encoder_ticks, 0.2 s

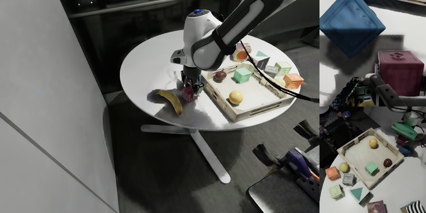R joints 6 45 12 -102 -16 146 -64, 620 194 29, 0 0 -100, -100 -5 0, 51. Camera 147 533 547, 65 -25 -72, -42 -90 -7
2112,2559,2188,888,1870,3705,1317,51

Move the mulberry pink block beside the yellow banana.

2106,2514,2195,854,1880,3694,1326,11
